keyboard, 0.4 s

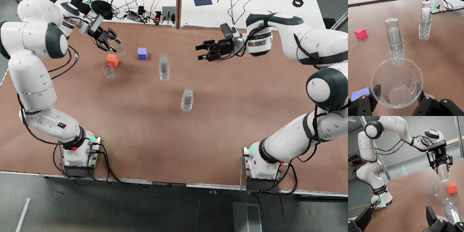R 122 753 664, -97 19 -12, -5 33 94, 90. L -333 902 839, 77 58 -26, -37 8 -93, 62. Camera 1124, 1 92 39, 100 -1 0

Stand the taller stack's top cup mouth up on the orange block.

R> i13 q3 j2 L> a36 f20 w22 i1 e3 j4
